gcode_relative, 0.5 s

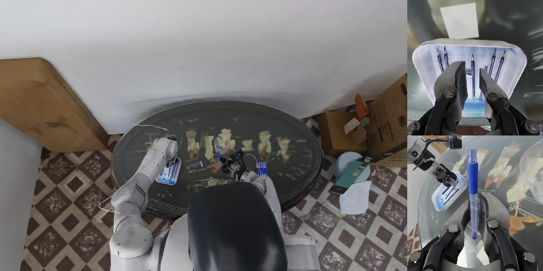R 431 -38 153, 57 78 -27, 60 -62 -51, 8. L 453 226 25, 0 -1 -100, -10 -99 1, 14. Camera 19 53 1379, 41 0 -91, 3 -100 2

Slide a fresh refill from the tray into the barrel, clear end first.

T1 G91 G1 X0.0 Y0.0 Z0.0 A0.0 B0.0 C0.0 S0.0
T2 G91 G1 X-0.2 Y-2.0 Z-3.3 A0.0 B0.0 C-0.1 S13.7
